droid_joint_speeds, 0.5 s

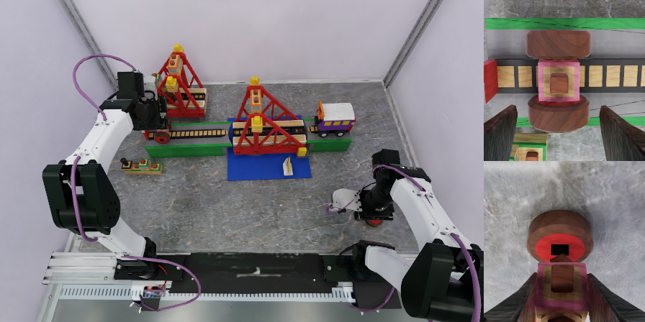R joints -9 65 37 -62 1 -98, 150 -368 59, 0 -1 -100, 100 -2 0, 31. L joints 1 96 78 -33 0 -1, 424 311 149, 62 1 -78, 2 -100 1, 54. Camera -110 4 850, 49 3 -87, 1 -100 -3

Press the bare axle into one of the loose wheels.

[0.00, 0.00, -0.08, 0.09, 0.00, 0.00, 0.80, 0.00, 0.00, 0.00, 0.00, 0.00, 0.00, 0.36]
